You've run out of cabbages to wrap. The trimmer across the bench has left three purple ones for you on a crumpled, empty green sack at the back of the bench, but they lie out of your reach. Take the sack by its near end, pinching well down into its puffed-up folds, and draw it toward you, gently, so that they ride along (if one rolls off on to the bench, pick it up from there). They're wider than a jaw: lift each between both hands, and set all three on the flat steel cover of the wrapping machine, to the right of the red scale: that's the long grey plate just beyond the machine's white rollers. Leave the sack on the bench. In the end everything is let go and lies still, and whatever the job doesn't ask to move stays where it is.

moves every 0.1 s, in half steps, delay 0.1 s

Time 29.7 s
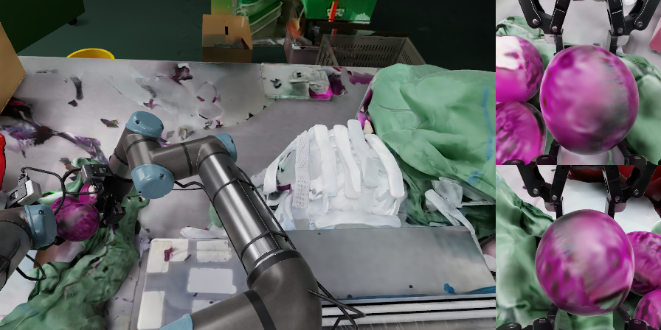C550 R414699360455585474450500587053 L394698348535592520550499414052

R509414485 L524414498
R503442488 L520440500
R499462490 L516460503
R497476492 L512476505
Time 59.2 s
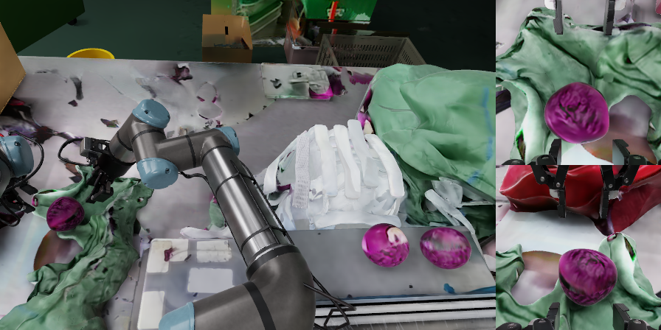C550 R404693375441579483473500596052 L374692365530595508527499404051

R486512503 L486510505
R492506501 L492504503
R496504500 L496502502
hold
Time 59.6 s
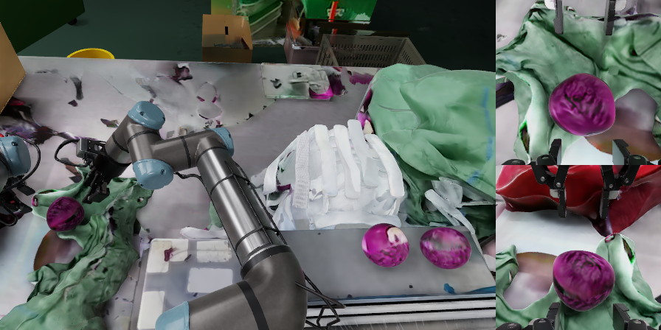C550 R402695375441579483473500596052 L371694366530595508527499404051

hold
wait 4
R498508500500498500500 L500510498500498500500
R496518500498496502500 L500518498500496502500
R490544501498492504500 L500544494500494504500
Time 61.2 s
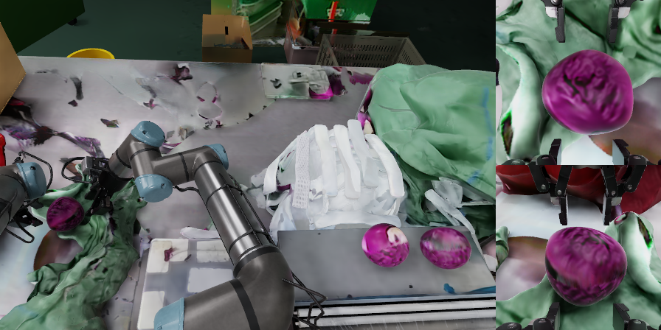C550 R398713375439577479467500595052 L371712366527596510532500405051

R483534493 L518536503
R479522492 L522524504
R475512490 L527516506
R477506492 L525510506
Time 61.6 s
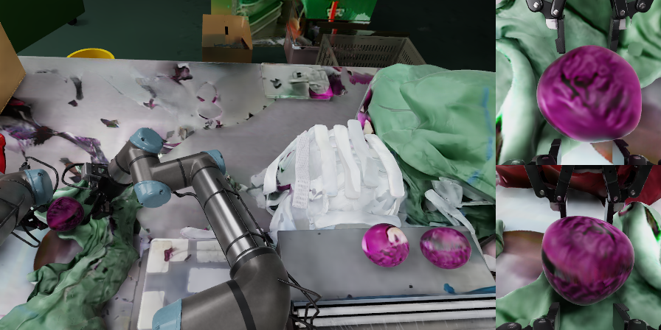C550 R397718374440577478467501594052 L373716366527596510533501405051

R479502494 L522506504
R486500497 L516504503
R492500499 L512502501
R494500496 L508502501
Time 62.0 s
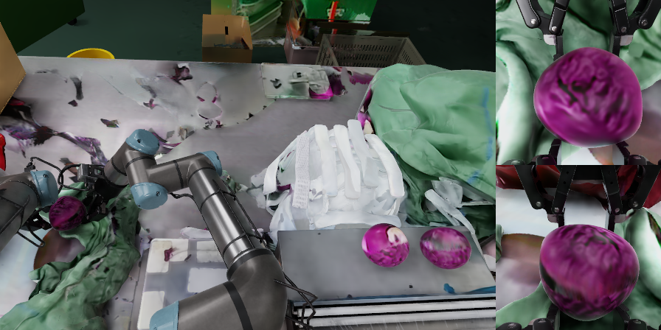C550 R395718374439577479467501595052 L375717367526596510533500406051

R494500496 L508502499
R494500495 L508502499
R494498495 L508502499
R494498496 L508500499
R494498496 L508500499
R494498496 L508500499
R494498495 L508500499
R494498495 L508500499
R494498495 L508500499
R494498495 L508500499
R494498495 L508500501
R494496496 L508498501
R492488497 L510490501
R492480497 L510482503
R492462497 L510464503
R492448497 L510446505
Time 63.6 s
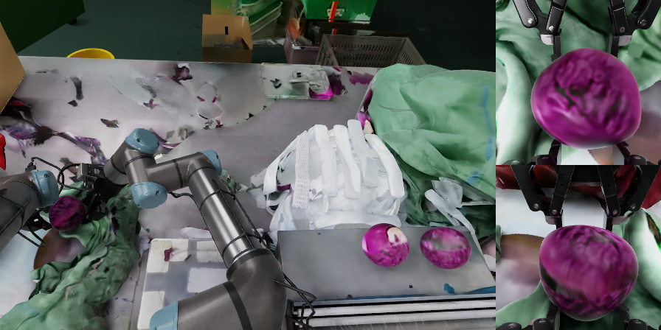C550 R394718374440577479468501595052 L375717367526596509533500406051

R492424495 L510424505
R492404495 L508408505
R495388492 L512392503
R499376492 L516380501
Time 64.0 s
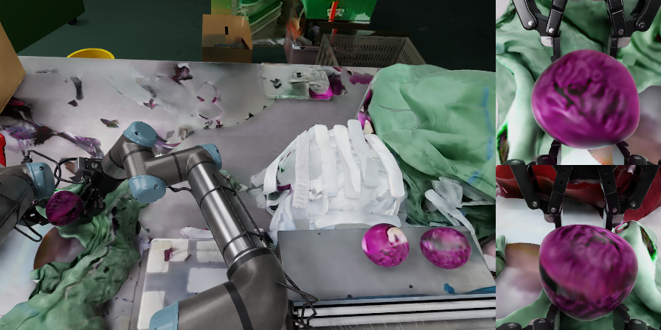C550 R394711374440577479468501595053 L375709367526596509533500406051

R505370490 L522374498
R511368487 L528372498
R511386487 L528390498
R509404487 L526408498
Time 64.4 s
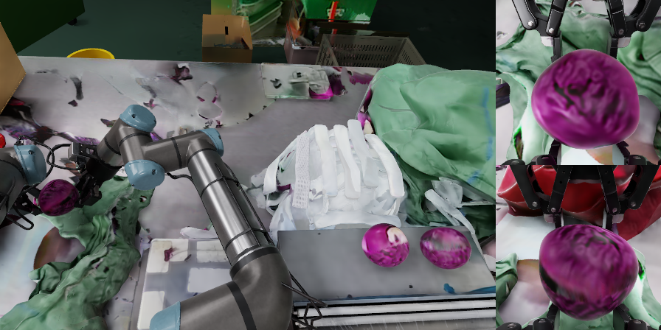C550 R396697374440577479468501595053 L376695366526596509533500406051

R503432490 L520436498
R499454490 L516458501
R495470492 L512474501
R495480492 L512484503
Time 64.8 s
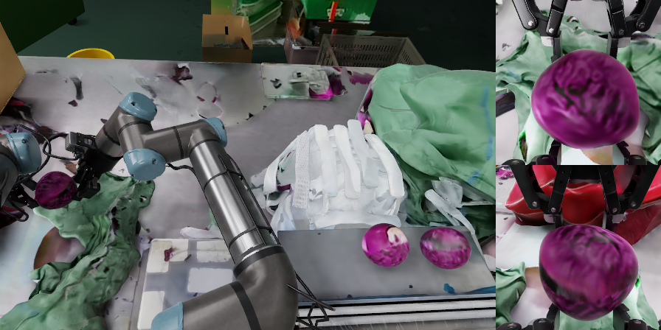C550 R397689373440577479468501595053 L378687366526596509533500406051

R494486495 L510490503
R494488495 L510492503
R494490495 L510494503
R494490495 L510494503
R494490495 L510494503
R494490495 L510494503
R494490495 L510494503
R494490495 L508494503
R492490495 L508494503
R492490495 L508494503
R492490495 L508494503
R492490495 L508494503
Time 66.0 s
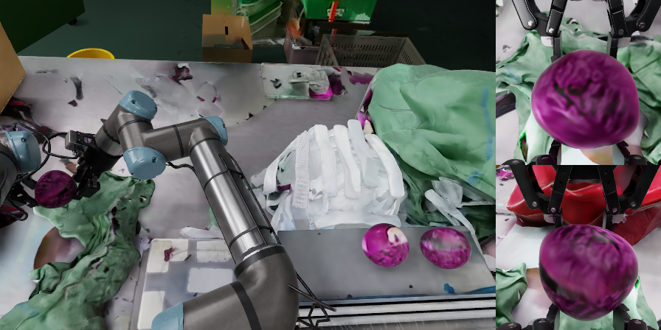C550 R397688373440577479468501595053 L378686366526596509533500406052

R492492495 L508496503
R493494493 L510496503
R493494493 L510496503
R503490490500502502500 L518492501500504500500
R513486487 L528488500
R540476477500510502500 L556478493500512500500
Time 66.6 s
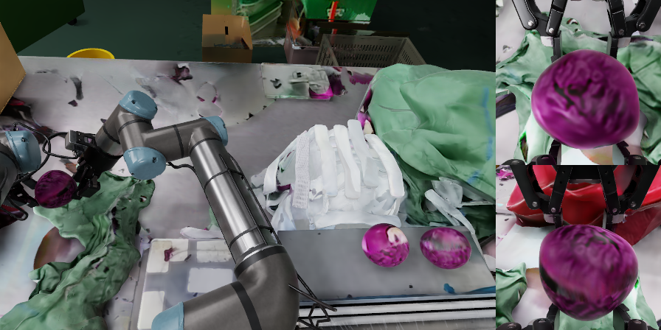C550 R398688373440577479468501595053 L378686366526596509533500406052

R564466467500516502500 L579470488500518500500
R598456452500526502500 L613458479500528498500
R626446442500532502500 L640450471500534498500
R647438434500536502500 L662444465500538498500
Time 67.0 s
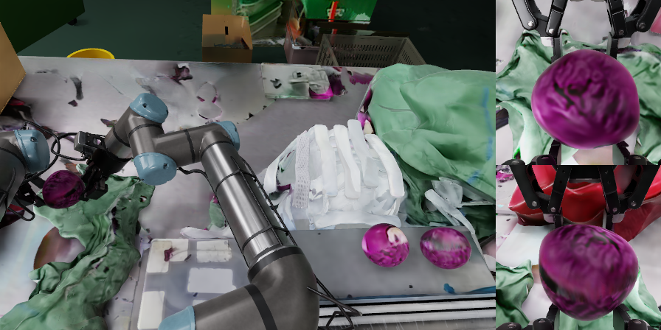C550 R405685371438577483474501597053 L386683364526596507527500404052

R661434429502540502500 L677440462500542498500
R669436426502542502500 L687442459500544498500
R672438424502542502500 L693444458500544498500
R676446423502544502500 L697450456500546498500
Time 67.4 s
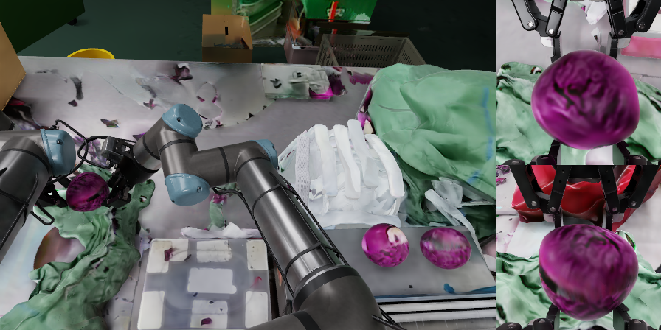C550 R425678363437577493490501600053 L404676361527596503510500401052

R678452423502544502500 L701456454500546498500
R678460423500544502500 L705464453500546498500
R680464423500544502500 L707470451500546498500
R680468423500544502500 L709472449500546498500
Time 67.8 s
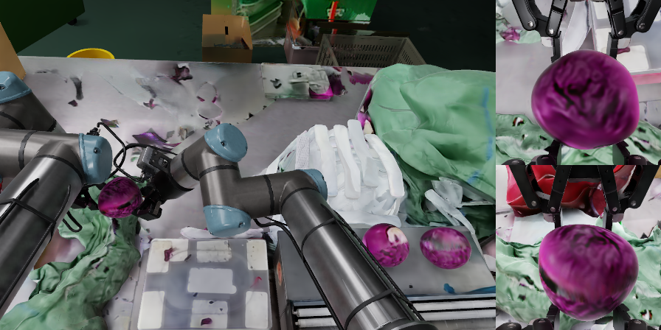C550 R447673355437577505509501600053 L426671356527596498492500400052

R680470423502544502500 L711474449500546498500
R680472423502544502500 L712476447498546498500
R681472425502544502500 L712476447498546498500
R681472425502544502500 L714476444498546498500
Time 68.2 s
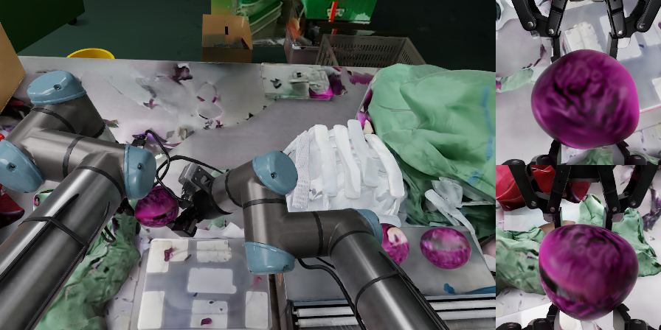C550 R470669346439577517528501596053 L450668351526596493473500404052

R679472427502542502500 L714476444498546498500
R679472429502542500500 L714476446500546498500
R679476433502542500500 L714476446500546498500
R678480437502544500500 L715482448498546498500
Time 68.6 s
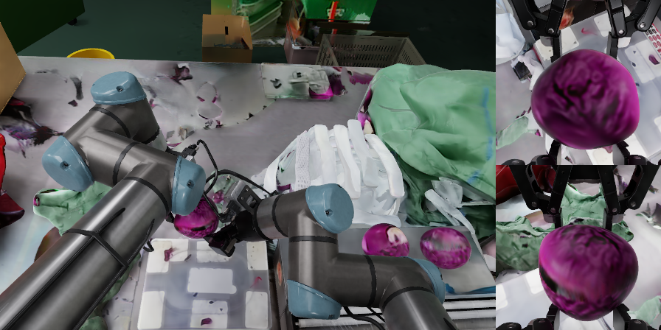C550 R492666337443577528545500589053 L473665346524596488456500410051

R680488441500544500500 L717486450498544498500
R678492449502544500500 L717492454498544498500
R679494455502542502500 L715496458498544498500
R677498460502542502500 L716500460498544498500
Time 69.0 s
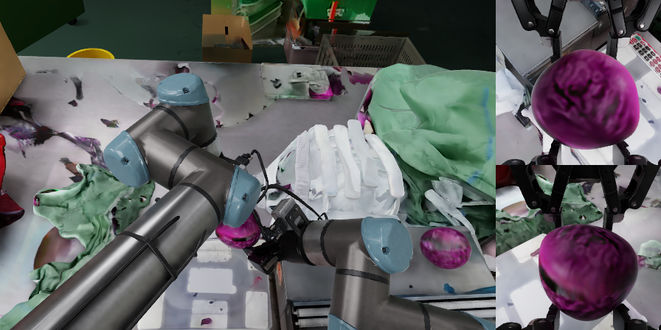C550 R514665330449577538560500580053 L497663343522596484440500420052

R677500462502542502500 L716502462498544500500
R670508468502540502500 L706512465498540500500
R662516471502536500500 L696520466498536500500
R641530479502528500500 L670534470498530500500
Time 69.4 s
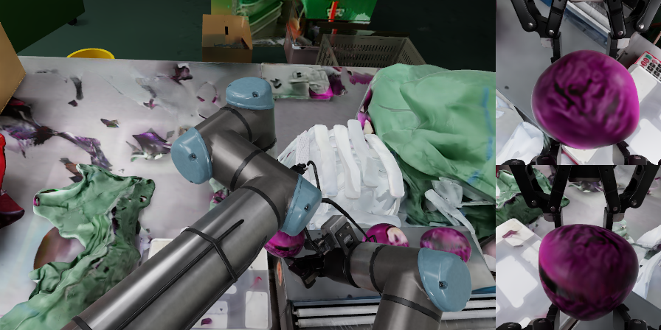C550 R536666325457577546573500568053 L522664341519596481427501432052

R621540484502522500500 L646546474498524498500
R592548491502514502500 L612554477498516498500
R568554494502508502500 L585560479498510498500
R544548500 L557554483498506500500
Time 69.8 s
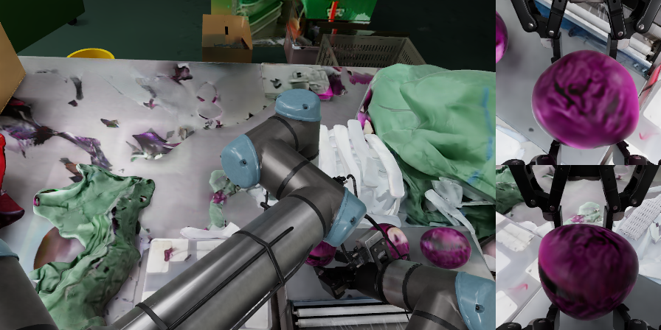C550 R551671323462577550580501560053 L539669340517596479420501440052

R526542502 L537548485
R512530503 L523536486
R504522502 L515528485
R500512502 L511520485
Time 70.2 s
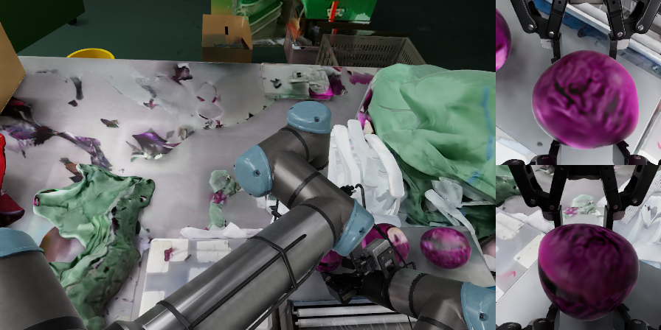C550 R556676322462577551581501559053 L544674340516596479419501441052

R498504504 L509512485
R498500504 L509508487
R498496504 L507506487
R498494504 L507504487
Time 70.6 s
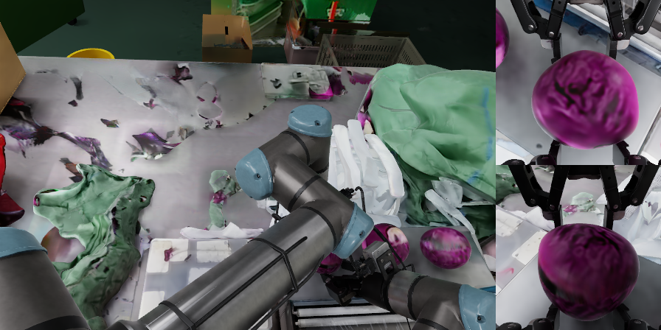C550 R556678322462577551581501559053 L544676339516596479419501441052

R496494504 L507504487
R496494504 L507502487
R496494504 L507502487
R496494504 L507502487
R496494504 L507502487
R496494504 L507502487
R496494504 L507502487
R496494504 L507502487
R498494502 L505504488
R498496502 L505506490
R500498498 L503508492
R502502496 L500510496
R507500487 L494510502
R512500481 L489508511
R518482474 L484488519
R522464470 L478466526
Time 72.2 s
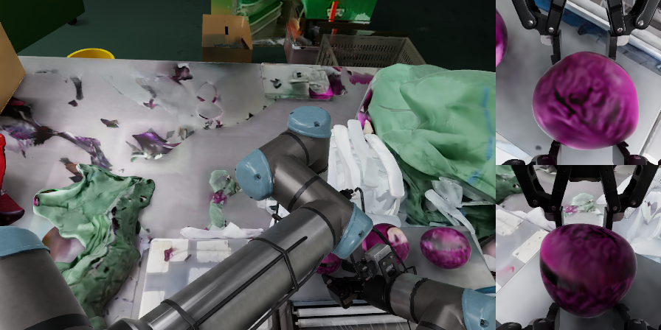C550 R557678321462577552581500559052 L544677340516596478419500441051

R518424474 L482424524
R516388479 L484390519
R514362481502500500505 L486364519498500500506
R514344481502500500505 L483346517498500500506
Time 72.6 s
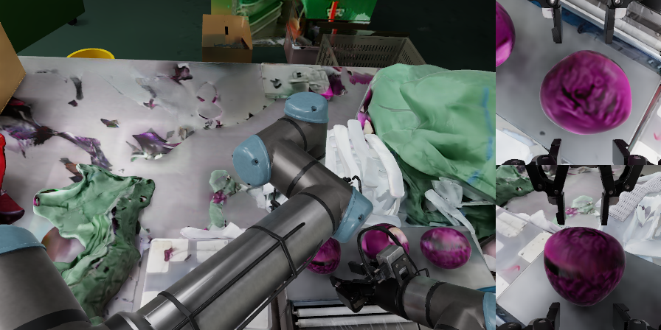C550 R559671318462577552581501559052 L542670343516596478419500441051

R520346472500500500526 L478344526500500498527
R525350464500500498526 L473348532500500498527
R523376462500500498532 L473378532500500500531
R521402464500500498530 L474404530500500500530
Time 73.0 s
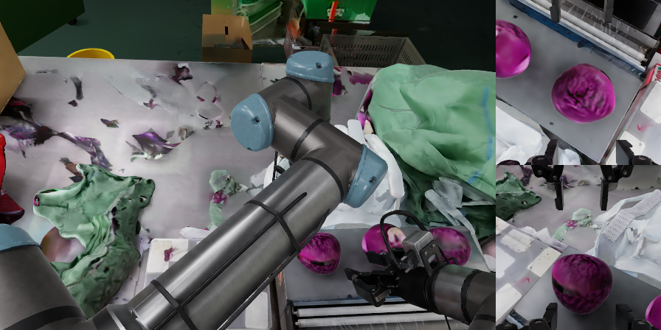C550 R561655316462577552581501559057 L540653345516596478419500441057

R516436475502500500518 L482438520498500500517
R511460483502500500509 L487464513500500500509
R505478492 L493482507
R502488496 L496492502
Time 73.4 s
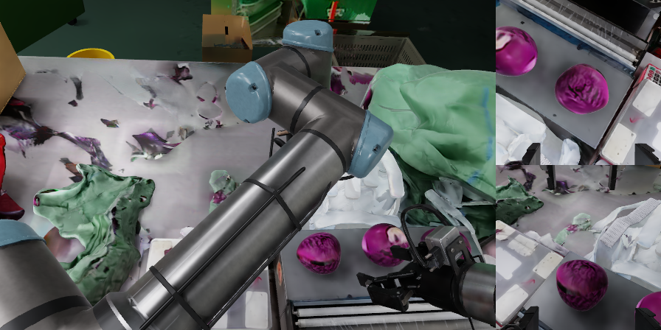C550 R564644312462577552581500559087 L537642349516596478419500441087

R502494498 L498496500
hold
hold
hold
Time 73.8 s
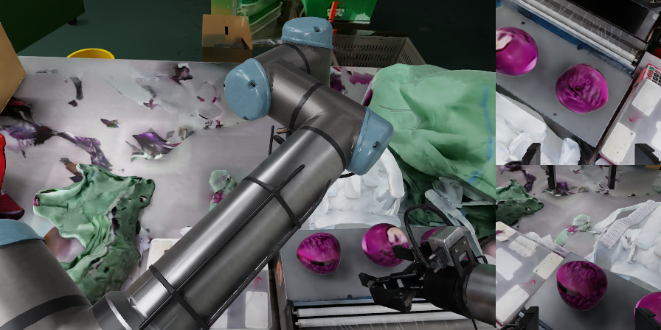C550 R564643311462576552581500559087 L537642349517596478419500441087

hold
hold
hold
hold
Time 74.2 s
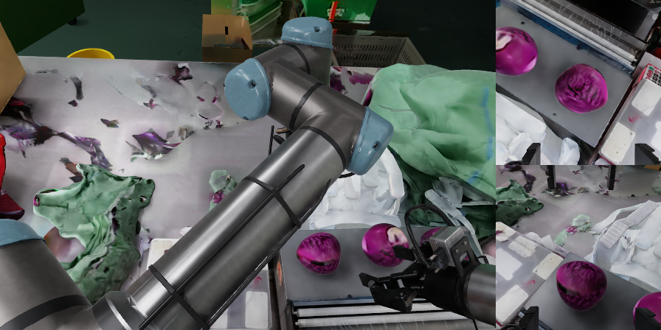C550 R564642311462576552581500559087 L537641349516596478419500441087

hold
hold
hold
hold
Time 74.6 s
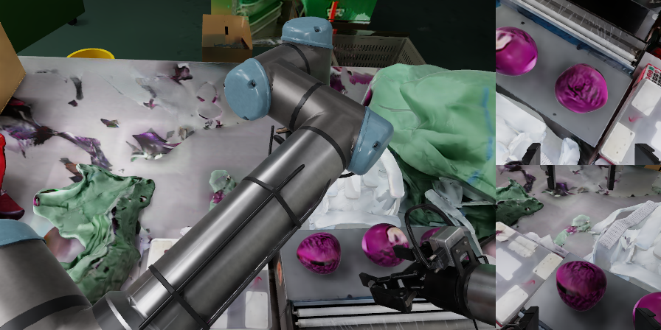C550 R564642311462576552581500559087 L537641349516596478419500441087

hold
hold
hold
hold
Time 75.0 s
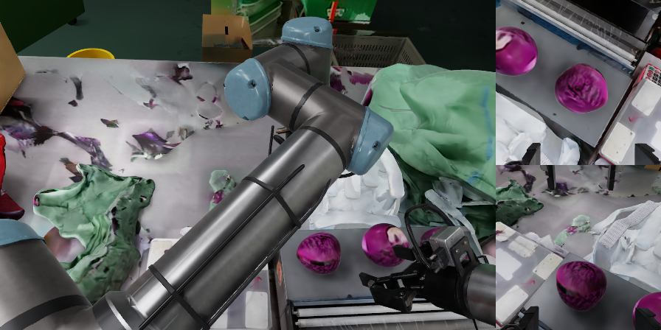C550 R564642312462576552581500559087 L537641349516596478419500441087

done
